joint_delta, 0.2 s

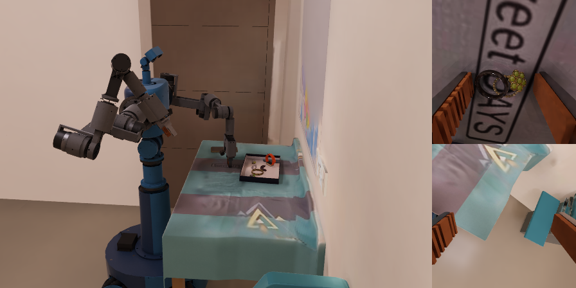R joints 74 -2 -113 106 126 -9, 217 -487 382, 57 0 -82, 48 -81 33, 68. L joints 8 92 -64 -83 87 100, 394 119 12, 0 1 -100, -25 97 1, 42. Camera 517 -1776 818, -10 93 -34, 99 10 0

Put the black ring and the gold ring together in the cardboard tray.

L500498498500500500494
